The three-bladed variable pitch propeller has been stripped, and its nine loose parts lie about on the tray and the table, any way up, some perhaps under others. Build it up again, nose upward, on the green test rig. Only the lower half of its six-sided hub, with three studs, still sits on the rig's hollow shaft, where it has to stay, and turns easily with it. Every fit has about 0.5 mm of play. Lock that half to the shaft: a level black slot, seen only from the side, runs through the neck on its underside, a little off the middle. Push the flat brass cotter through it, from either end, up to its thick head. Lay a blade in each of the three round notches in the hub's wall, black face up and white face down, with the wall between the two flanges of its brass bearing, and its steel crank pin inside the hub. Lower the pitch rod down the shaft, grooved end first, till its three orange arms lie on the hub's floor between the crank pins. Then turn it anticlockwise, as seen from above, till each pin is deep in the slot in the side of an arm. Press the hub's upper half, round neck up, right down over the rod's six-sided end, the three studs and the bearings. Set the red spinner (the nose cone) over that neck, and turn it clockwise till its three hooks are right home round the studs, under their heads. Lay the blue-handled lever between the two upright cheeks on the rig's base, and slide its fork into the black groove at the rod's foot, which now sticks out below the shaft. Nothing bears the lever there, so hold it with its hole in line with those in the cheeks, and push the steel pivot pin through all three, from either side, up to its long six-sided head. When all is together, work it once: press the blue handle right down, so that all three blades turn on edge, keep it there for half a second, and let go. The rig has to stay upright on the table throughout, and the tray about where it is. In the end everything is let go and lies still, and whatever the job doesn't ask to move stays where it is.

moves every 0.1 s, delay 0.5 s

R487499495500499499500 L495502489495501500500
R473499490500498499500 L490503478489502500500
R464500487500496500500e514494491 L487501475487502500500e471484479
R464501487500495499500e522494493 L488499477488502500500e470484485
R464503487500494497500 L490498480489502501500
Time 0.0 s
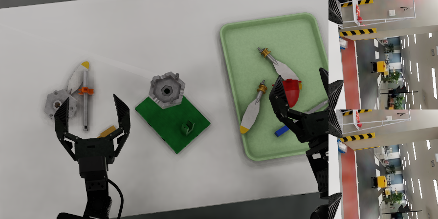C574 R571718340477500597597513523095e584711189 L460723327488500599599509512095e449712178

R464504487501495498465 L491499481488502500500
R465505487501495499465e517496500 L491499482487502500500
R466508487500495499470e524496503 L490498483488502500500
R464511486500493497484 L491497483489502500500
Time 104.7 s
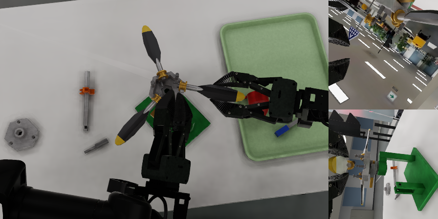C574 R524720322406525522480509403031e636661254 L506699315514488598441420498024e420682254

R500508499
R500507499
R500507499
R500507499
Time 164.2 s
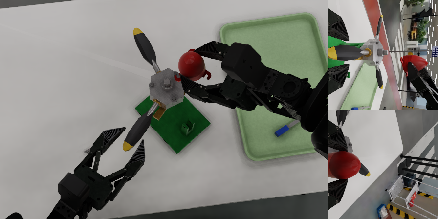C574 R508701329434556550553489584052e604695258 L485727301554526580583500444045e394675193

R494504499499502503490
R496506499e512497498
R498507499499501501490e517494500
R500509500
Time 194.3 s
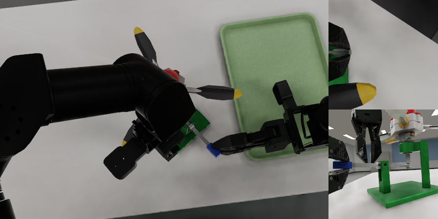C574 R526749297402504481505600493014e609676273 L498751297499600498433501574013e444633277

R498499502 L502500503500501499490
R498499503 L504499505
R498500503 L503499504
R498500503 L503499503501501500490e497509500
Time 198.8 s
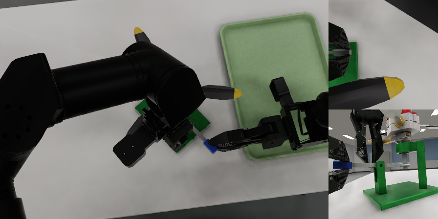C574 R525748299402504481505600493014e607677274 L503751303500600499434501575013e447641278

R500501501
R499501501
R499500501
hold
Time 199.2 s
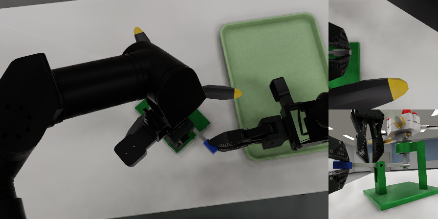C574 R525749299402503481505600493014e607677274 L503751303500600499434501575013e447641278

R500499500
R500500500
hold
hold
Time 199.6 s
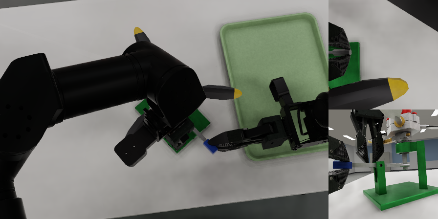C574 R525749299402503481505600493014e606677274 L503751303500600499434500575013e447641278

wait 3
L503500503
L505500505
L506500505
L506500505e501508500
L506500506e501510500
L506501505
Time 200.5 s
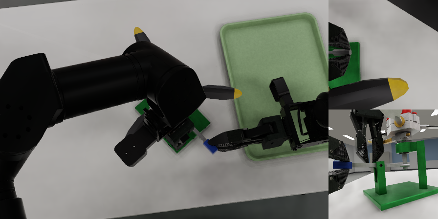C574 R525749299402503481505600493014e607677274 L503751303500600499434500575013e448641278

L505501504
L506500506
L504500504
L502500502e498504500
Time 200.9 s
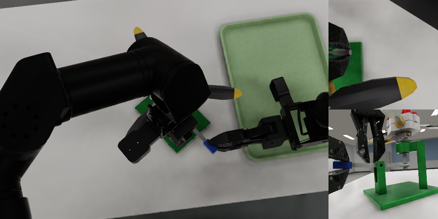C574 R525749299402504481505600493014e607677274 L505751305500600499434501575013e450643279

L502500502e497504500
L502500502
L502500502
L502500502
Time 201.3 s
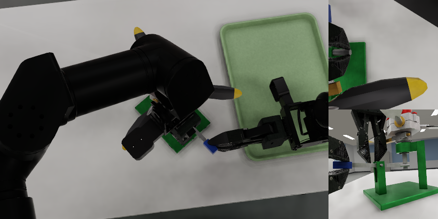C574 R525749299402504481505600493014e607677274 L507751306500600499434501575013e451644279

L502500502
L502500502
L502500502
L502500502
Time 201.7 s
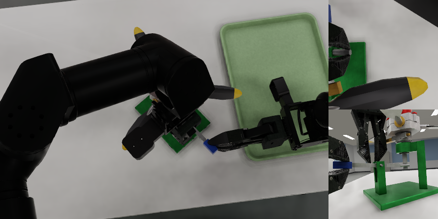C574 R525749299402504481505600493014e607677274 L507751306500600499434501575013e451645279

L501500502
L501500502
L502500502
L502500502501500499514
L501500502501500499509
L501500501501500499506
L495502498
L495502499
L497501500
L497501499
L498488499
L499474500
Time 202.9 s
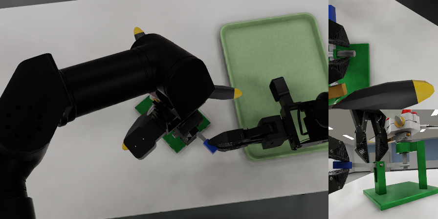C574 R525749299402504481505600493014e607677274 L508750306502600500434501575020e451645279

L501464502500500500500
L501462502
L500462502
L499463502500500500500
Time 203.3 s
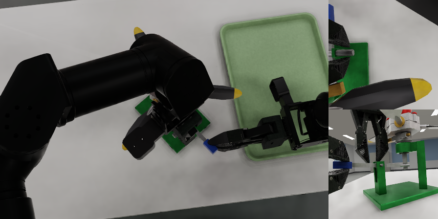C574 R525749299402504481505600493014e607677274 L507750306501600499434501575020e450643279

L485466494
L471468488
L472480487
L481490489
